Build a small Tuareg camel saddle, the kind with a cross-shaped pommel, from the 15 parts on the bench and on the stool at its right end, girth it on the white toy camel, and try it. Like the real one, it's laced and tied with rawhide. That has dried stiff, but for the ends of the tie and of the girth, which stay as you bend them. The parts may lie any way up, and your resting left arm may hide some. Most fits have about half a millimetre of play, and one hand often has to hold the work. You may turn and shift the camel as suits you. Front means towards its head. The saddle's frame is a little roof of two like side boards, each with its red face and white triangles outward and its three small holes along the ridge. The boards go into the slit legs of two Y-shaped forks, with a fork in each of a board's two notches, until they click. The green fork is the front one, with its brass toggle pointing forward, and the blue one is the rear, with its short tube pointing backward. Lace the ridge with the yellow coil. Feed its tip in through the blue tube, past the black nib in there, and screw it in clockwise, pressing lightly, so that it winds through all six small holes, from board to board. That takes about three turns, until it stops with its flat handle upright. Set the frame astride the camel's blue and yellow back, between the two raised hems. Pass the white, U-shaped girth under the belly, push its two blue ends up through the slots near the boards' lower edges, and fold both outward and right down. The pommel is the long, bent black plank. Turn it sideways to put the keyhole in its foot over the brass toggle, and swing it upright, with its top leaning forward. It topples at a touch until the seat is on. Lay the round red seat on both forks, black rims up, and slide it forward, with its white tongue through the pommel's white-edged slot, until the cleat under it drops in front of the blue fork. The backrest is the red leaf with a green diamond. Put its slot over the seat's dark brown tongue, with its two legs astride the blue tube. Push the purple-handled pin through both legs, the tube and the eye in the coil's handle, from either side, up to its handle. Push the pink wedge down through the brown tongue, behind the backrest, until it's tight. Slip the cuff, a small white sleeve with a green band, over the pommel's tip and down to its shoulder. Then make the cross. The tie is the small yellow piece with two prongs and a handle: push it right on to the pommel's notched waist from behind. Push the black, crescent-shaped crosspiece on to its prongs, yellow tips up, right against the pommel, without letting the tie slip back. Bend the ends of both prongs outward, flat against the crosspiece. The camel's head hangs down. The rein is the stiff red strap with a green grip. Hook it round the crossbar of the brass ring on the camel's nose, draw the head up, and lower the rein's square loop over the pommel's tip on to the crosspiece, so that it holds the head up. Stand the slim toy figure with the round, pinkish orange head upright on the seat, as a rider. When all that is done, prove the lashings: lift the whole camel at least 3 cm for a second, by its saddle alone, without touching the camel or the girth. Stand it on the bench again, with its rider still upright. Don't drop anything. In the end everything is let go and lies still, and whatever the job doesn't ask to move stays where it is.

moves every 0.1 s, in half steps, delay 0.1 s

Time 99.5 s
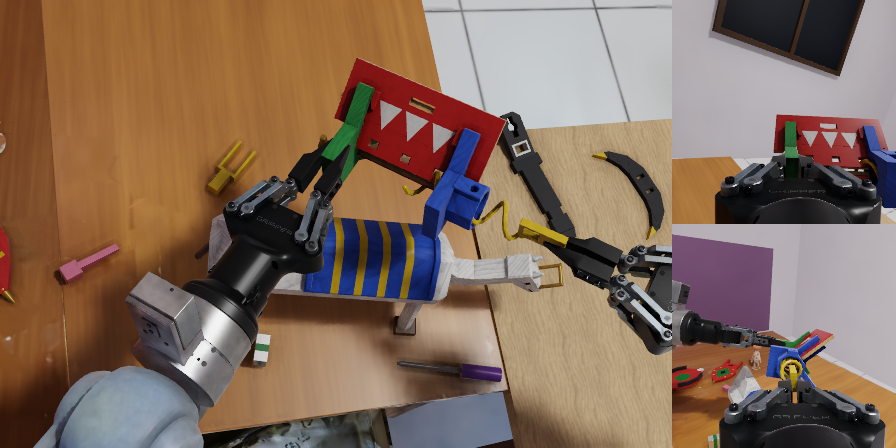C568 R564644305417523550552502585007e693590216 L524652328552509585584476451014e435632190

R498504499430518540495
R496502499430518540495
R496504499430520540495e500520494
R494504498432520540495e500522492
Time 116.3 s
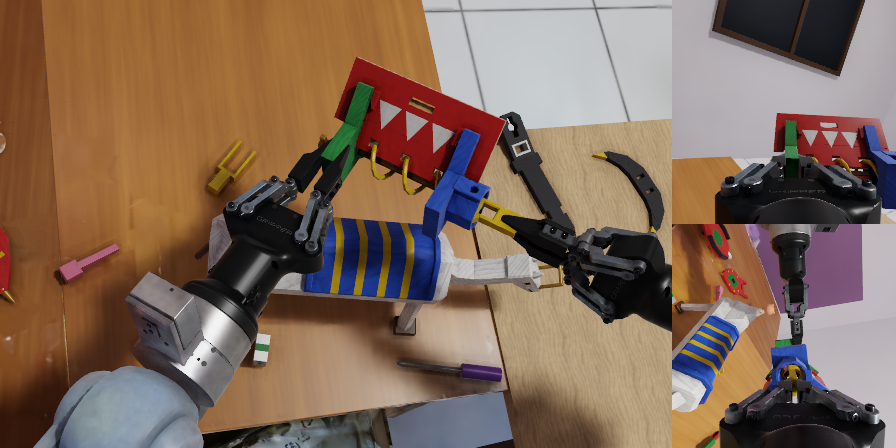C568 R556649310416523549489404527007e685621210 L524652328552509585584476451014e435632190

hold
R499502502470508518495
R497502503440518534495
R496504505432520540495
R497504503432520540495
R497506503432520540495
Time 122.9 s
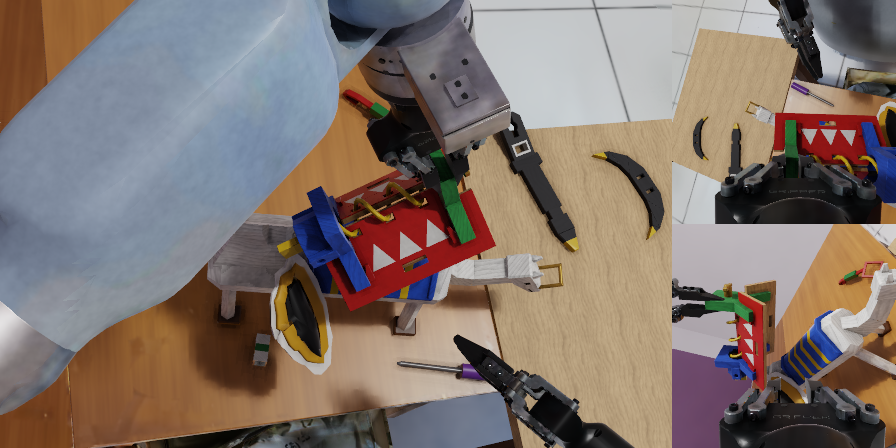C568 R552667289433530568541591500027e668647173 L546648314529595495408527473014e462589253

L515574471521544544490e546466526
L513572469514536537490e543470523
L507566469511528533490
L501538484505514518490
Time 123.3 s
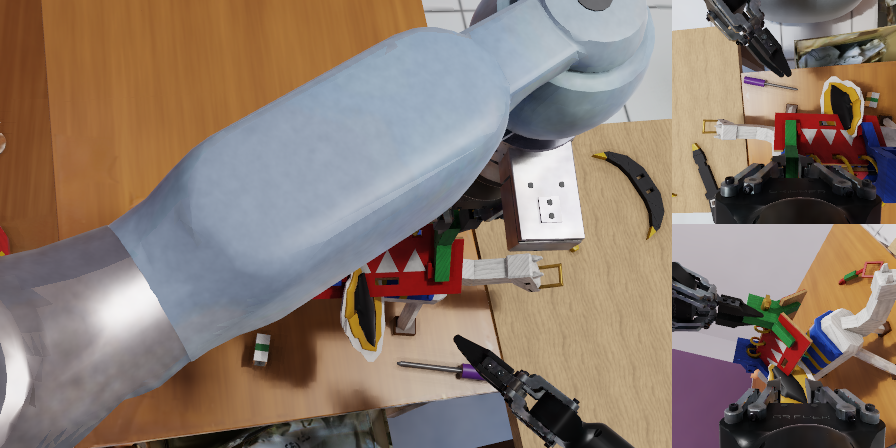C568 R552667289433530568541591500027e668647173 L548661310505600501400505498014e470585257

L503514490501506504490e507492504
L498502501e498490499
L495500503
hold
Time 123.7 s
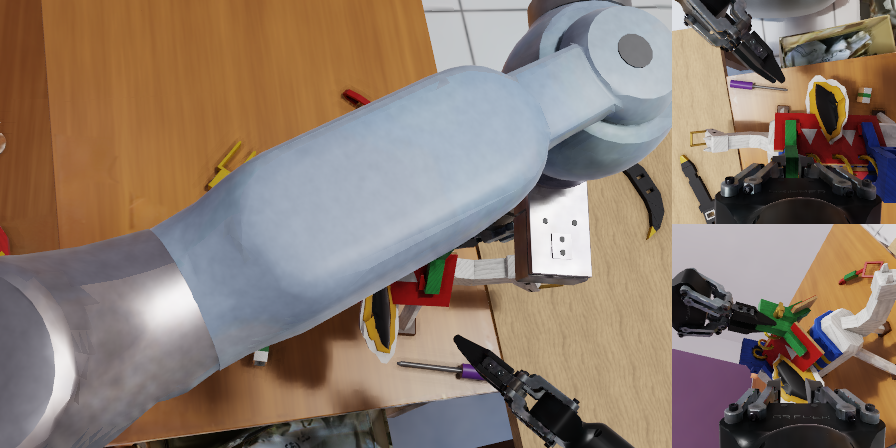C568 R552667289433530568541591500027e668647173 L549664308500600503400500503014e472584259

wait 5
L502510501499500502490
L502516501
L504518499499500504490e517472507
L502514499e515458505
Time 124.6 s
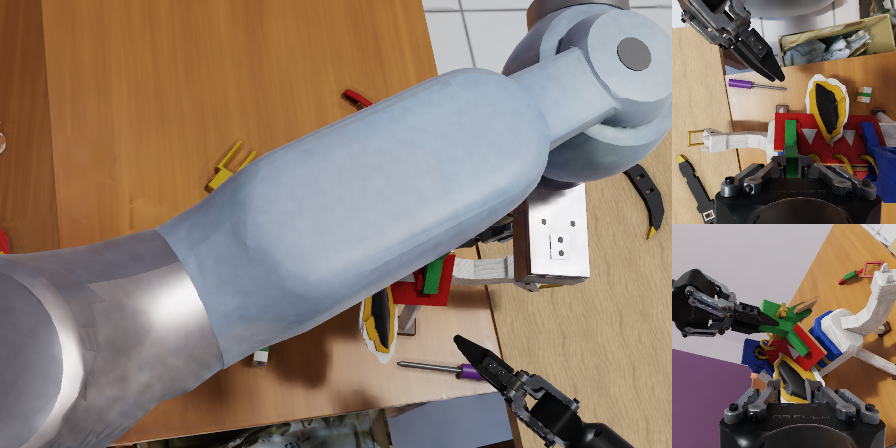C568 R552667289433530568541591500027e668647173 L549666308500600502400500502014e473582259

L497506503
L497508503501502504490
L500512500e515468505
L502512499e520458504
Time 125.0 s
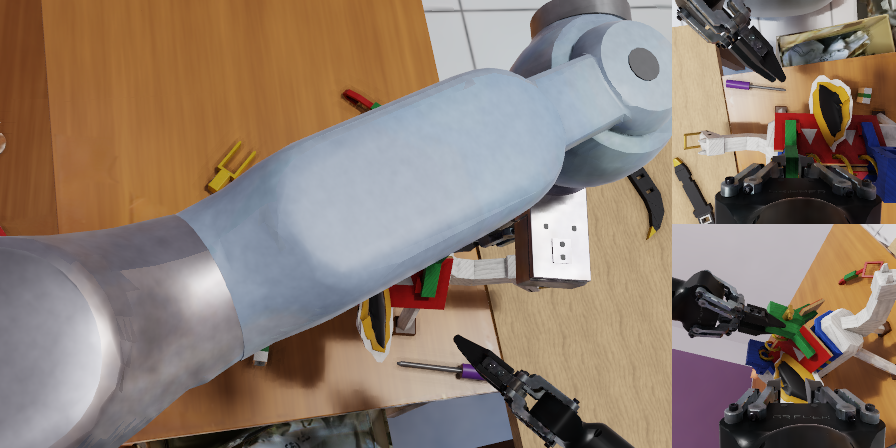C568 R552667289433530568541591500027e668647173 L550668308498600502400498504014e475577260

L494508505501500504490
L497504503
Le508490502
hold
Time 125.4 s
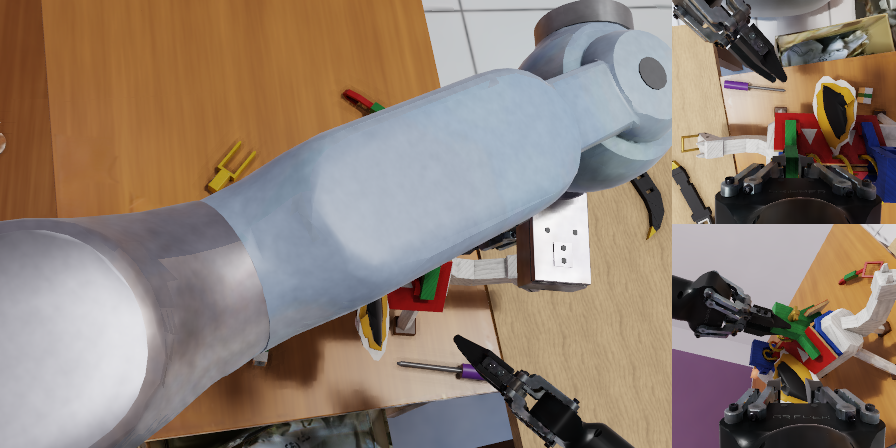C568 R552667289433530568541591500027e668647173 L549669308497600502400497503014e477573260

hold
hold
L502502501502502501490
L502502499501504502490
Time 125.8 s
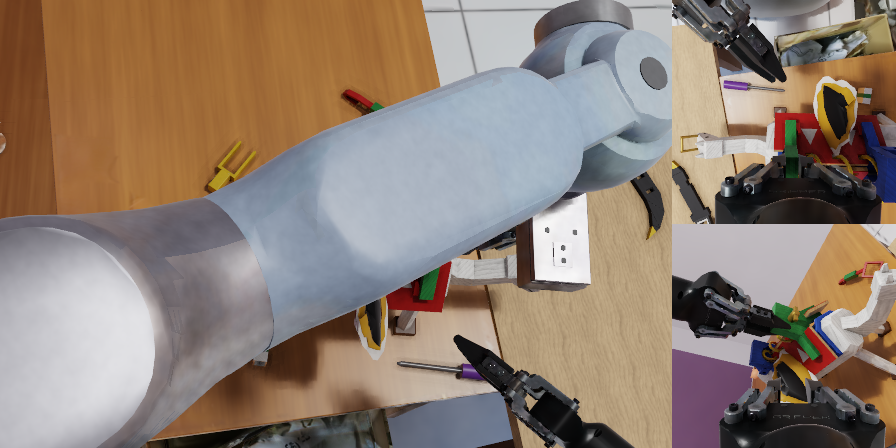C568 R552667289433530568541591500027e668647173 L549669309496600503400496504014e478572260

L503500497e508482500
Le506482500
L497498503
hold
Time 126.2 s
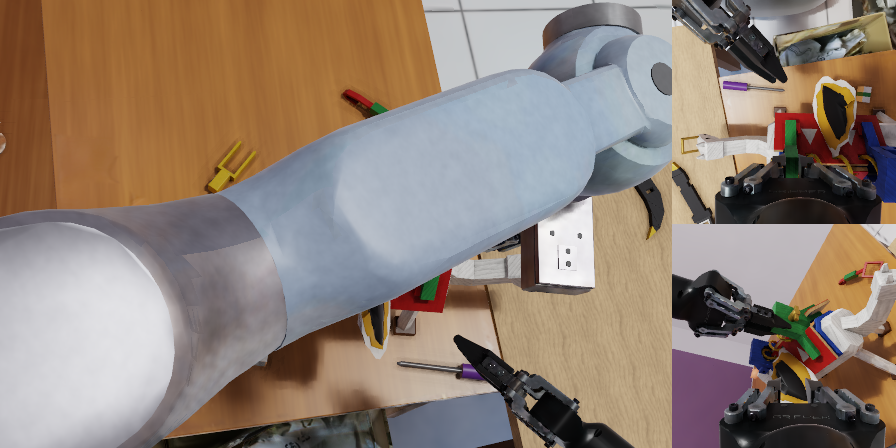C568 R552667289433530568541591500027e668647173 L549669308495600503400495505014e479570260

hold
hold
hold
hold
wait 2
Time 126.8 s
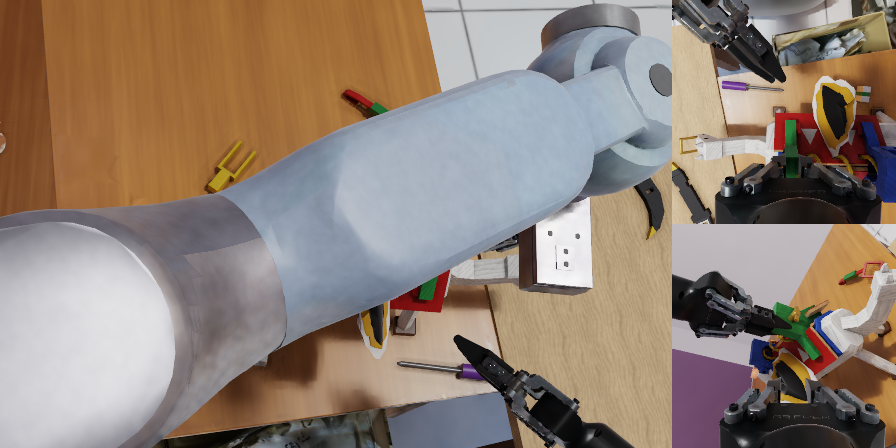C568 R552667289433530568541591500027e668647173 L549669308495600503400495505014e479570260

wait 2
L500504500
L500508500
L500510500
L500512500e504486499
L498512501499498498490e504484499
L498508501
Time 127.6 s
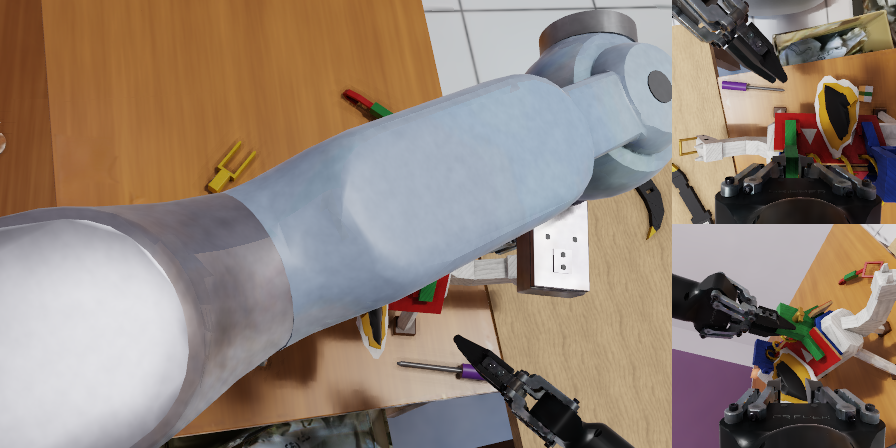C568 R552667289433530568541591500027e668647173 L550671308496600503400496505014e479569260

L498504499
L500504500
L500504500
L498504499
L498504499
L500504500
L500504500
L500504500
L500504500500500500514
L500504500500500500514
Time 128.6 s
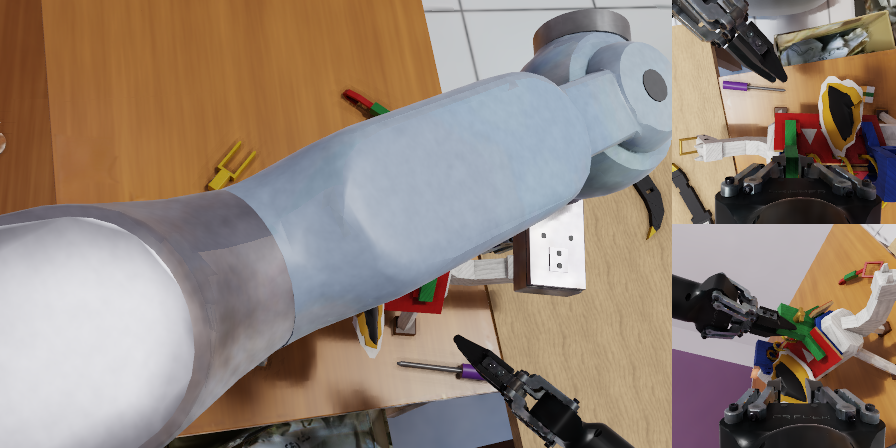C568 R552667289433530568541591500027e668647173 L549671308496600502400496505014e480568260

L498504499500500500512
hold
hold
hold
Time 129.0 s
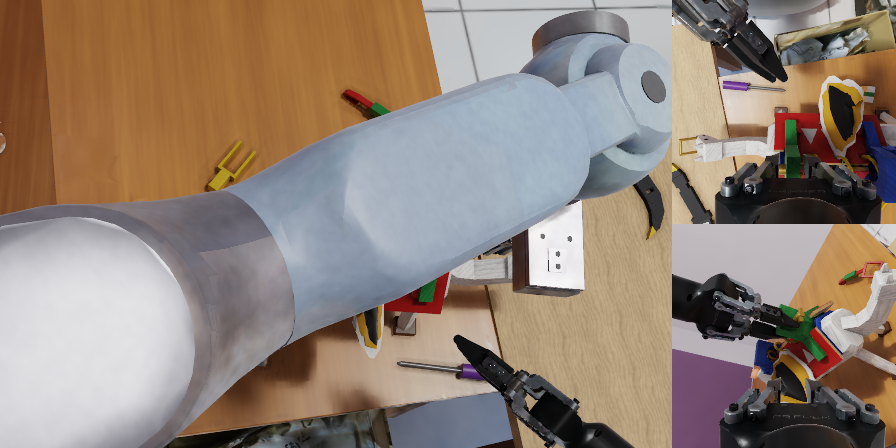C568 R552667289433530568541591500027e669647174 L549672308496600502400496505026e480568260

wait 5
R502494509515482490539 L502468501
R503490518531466480539 L502436499
R514490531536462475529 L491426489501482488513
R514490531536462475510 L478438477499464477513
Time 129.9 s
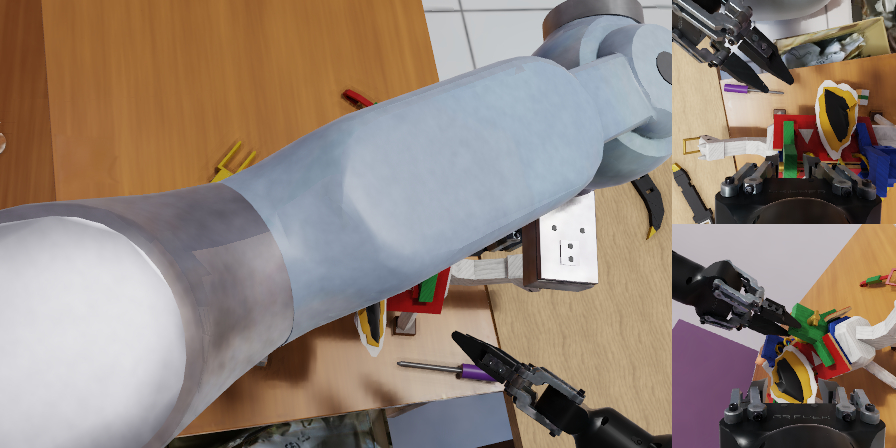C568 R552665291424526559548584525064e674643181 L549663307499600502400499500030e474565257

R517490534536462475500 L463472464496452472509
R519492535536462475500 L468492459497448468500e394506442
R520492539536462475500 L470510454495446467500
R518494539536462475500 L470520454494446469500
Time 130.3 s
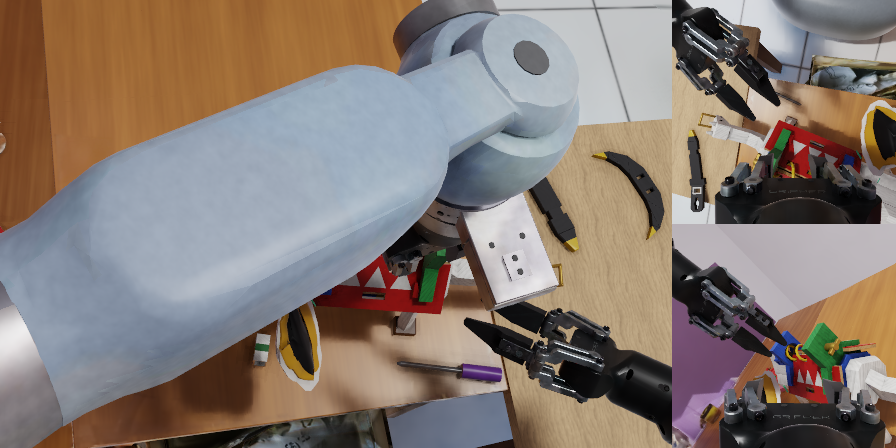C568 R555662296413526542549564560066e679636195 L542660300521598504410521462039e455566246

R515496542536464475500 L474530453496446470500
R513498541537464473500 L477536451496444470500e411564420
R507500542536462475500 L479542450494446469500e419572414
R502502542535462475500 L483544451495446467500
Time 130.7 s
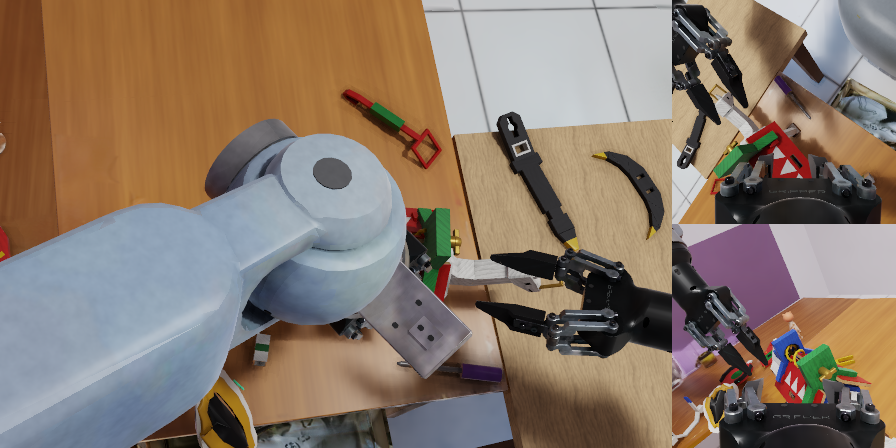C568 R557662302409533525537535586066e678632211 L536667293538591515440537429039e437576230

R493510544535460475500e472476594 L483548453497444468500
R486510542534460477500 L481550453496444470500
R476518539532462478500 L481554451494446469500
R469520535529462479500 L480554454495446467500e467552407
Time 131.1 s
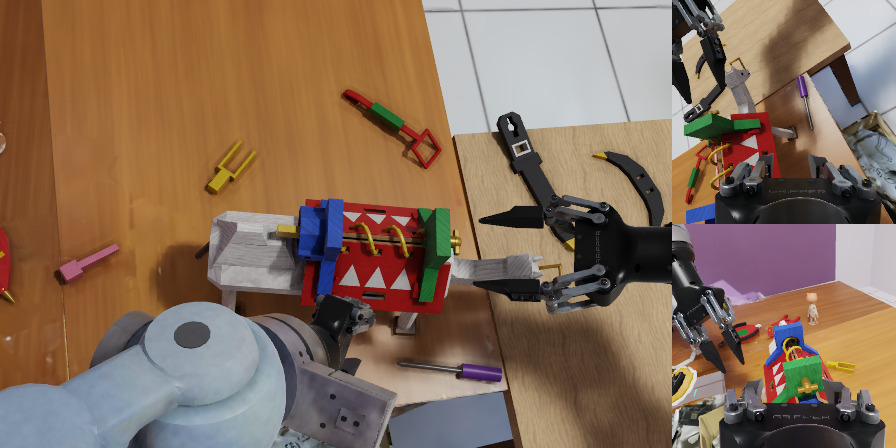C568 R555665308411543510516510598066e673628226 L532675287548583530477545413039e427586214

R479512521516478488500 L476556453495444467500e474546411
R494502513503496497500 L474556453493444469500
R502504501 L472554454492448471500
L471548458492452471500
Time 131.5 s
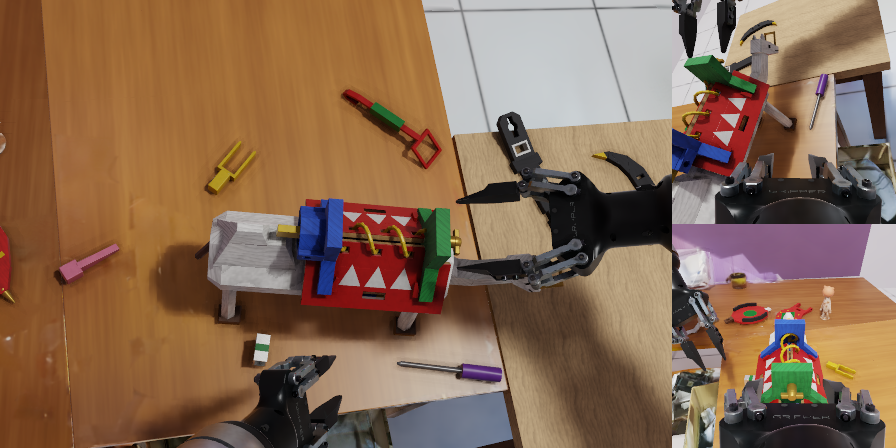C568 R552667312413549503504500600066e668627235 L526686279549570551529542414039e422593197

L482532470494472484500
L494516484497492497500
L504498499
L504498501
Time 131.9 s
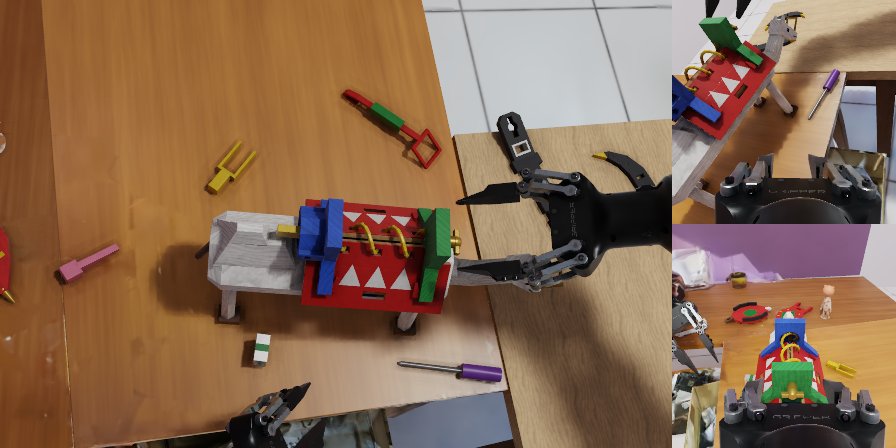C568 R552667312413549503504500600066e668627235 L523691275547569555543537418039e421595193

L504498501
hold
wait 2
Le500522479
Le502542457
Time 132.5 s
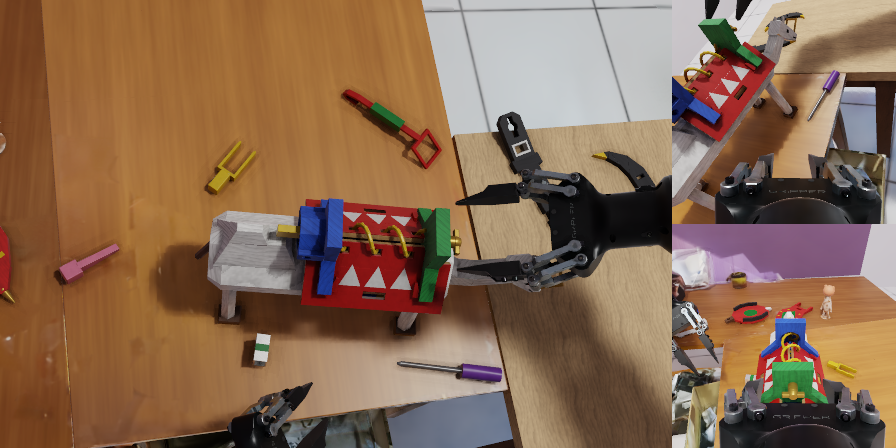C568 R552667311413549503504500600066e668627235 L524690276548568555542538417039e421597191

L497504497e503552447
L496502499e506554443
L495506496e511558441
L492508493e515564436
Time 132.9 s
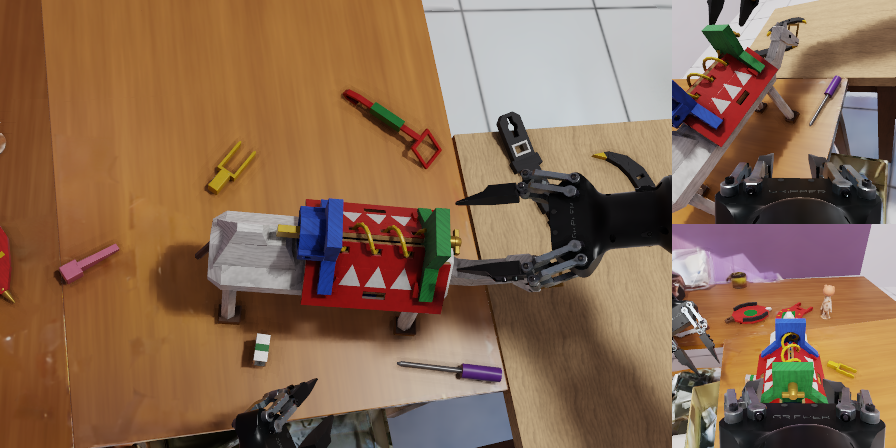C568 R552667311413549503504500600066e668627235 L525689277549567556543537418039e422604185

L490510493e522572425
L487508496e529586415
L482508497e537596403
L476510497e547608391
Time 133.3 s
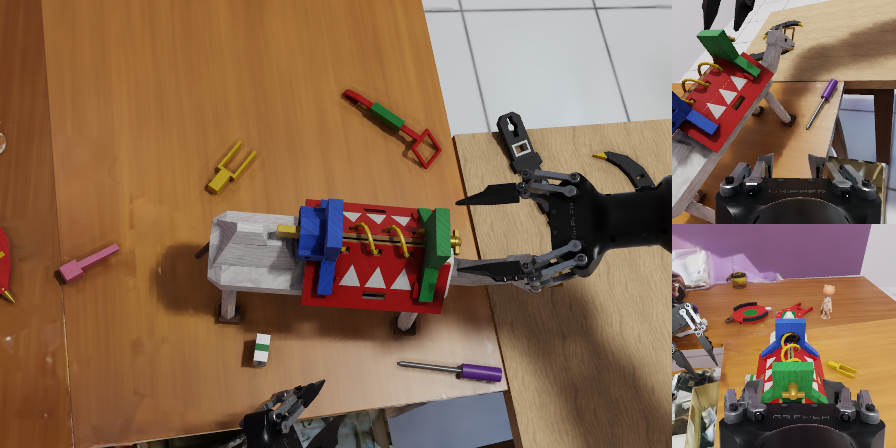C568 R552667311413549503504500600066e668627235 L528689276550567555542537417039e423610181

L470512497497496503500e546600393
L463512497497494503500e542586400
L455516497496492505500e536572406
L451518496496490505500e531560415
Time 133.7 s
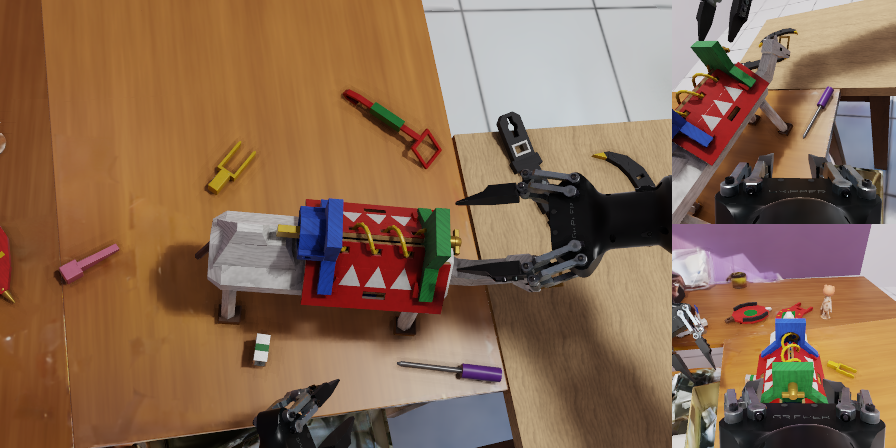C568 R552667311413549503504500600066e668627235 L530688276552566554540537416039e425615178

L449518495496490507500
L447518495496490507500
L457516496496494507500e521532444
L468512497496496505500e522536446
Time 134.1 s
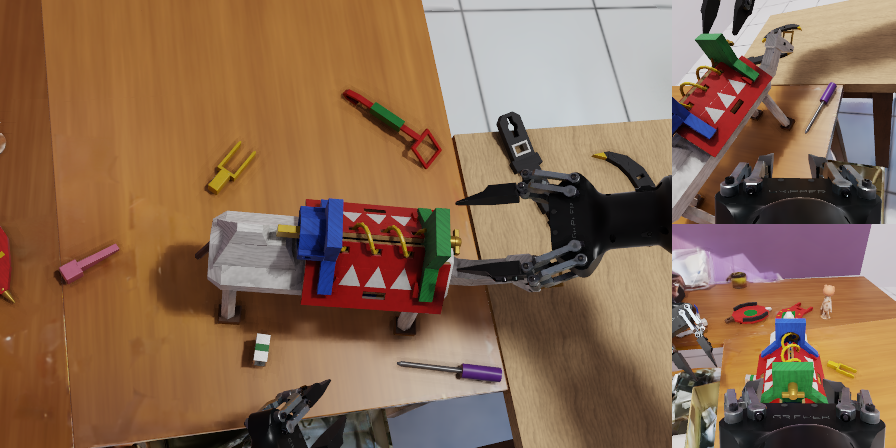C568 R552667311413549503504500600066e668627235 L529689276551566555541537417039e427619174

L464514496496494505500
L457516496496492505500
L458516494496494507500
L470512495498496506500
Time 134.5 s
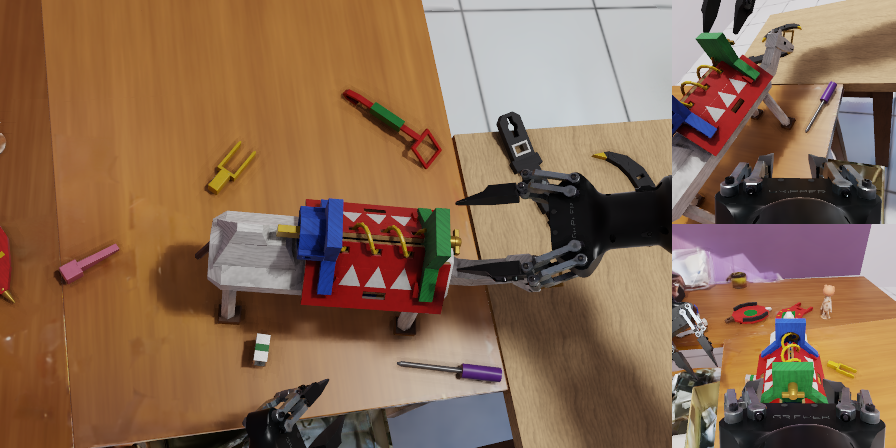C568 R552667311413549503504500600066e668627235 L527690276550567554542536417039e429622170

L479506500
L487502500
L494500500
L496500501
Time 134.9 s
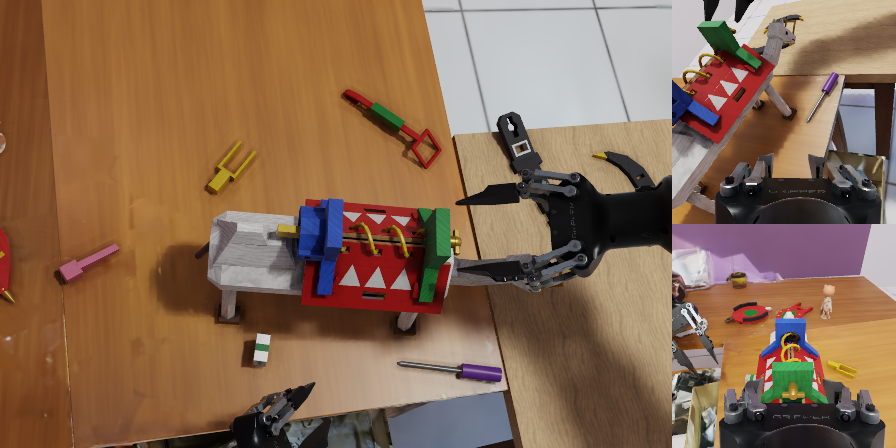C568 R552667311413549503504500600066e668627235 L524691276548568555542537417039e429622168

hold
hold
hold
hold
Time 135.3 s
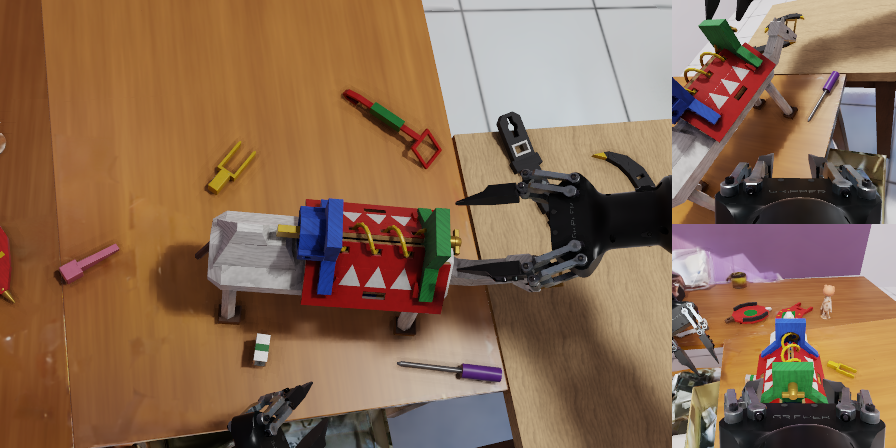C568 R552667311413549503504500600066e668627235 L524691276548568555542537417039e428620166

L458492500490478491500
L417484498480456484500
L394486483480448484500
L400488464482448482500
L410500438482448482500e474378455
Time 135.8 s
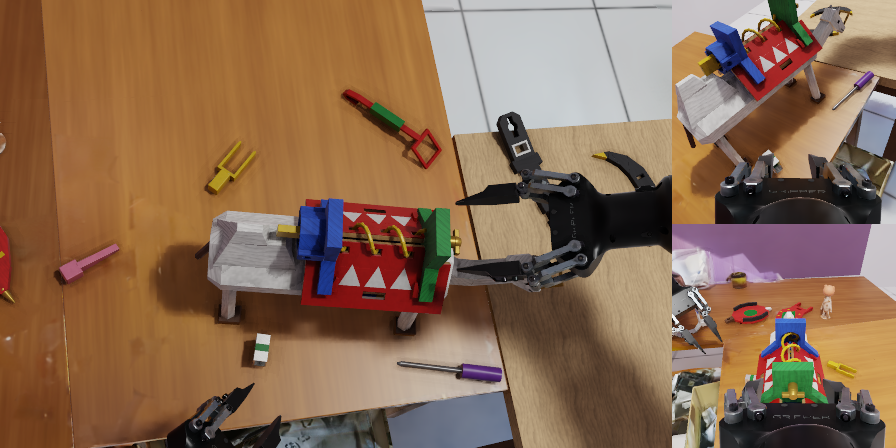C568 R552667311413549503504500600066e668627235 L506687273537570561573518434039e427611157

L416504425484450485500e492394435
L430516406485456487500
L433518403489452486500
L435520402491452487500
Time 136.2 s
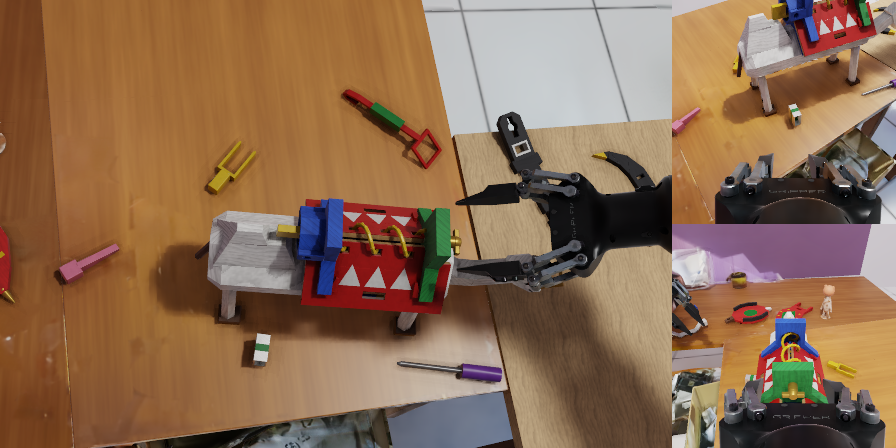C568 R552667311413549503504500600066e668627235 L491689257523572565593504463039e431598138

L440520405493452488500
L442528406494450492500
L445532404495450494500
L451540406497446495500
